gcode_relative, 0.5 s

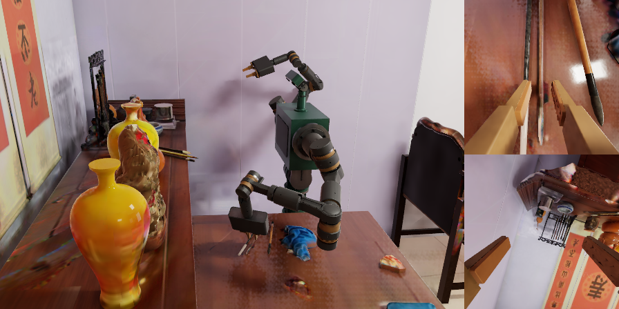R 188 -501 531, 94 1 -35, -13 95 -30, 72. L 294 454 40, -20 -41 -89, -90 44 0, 20. Camera 523 1836 893, -10 -93 -34, -99 11 0

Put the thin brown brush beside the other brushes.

T2 G91 G1 X-1.7 Y0.5 Z-19.4 A0.0 B0.0 C0.0 S19.3
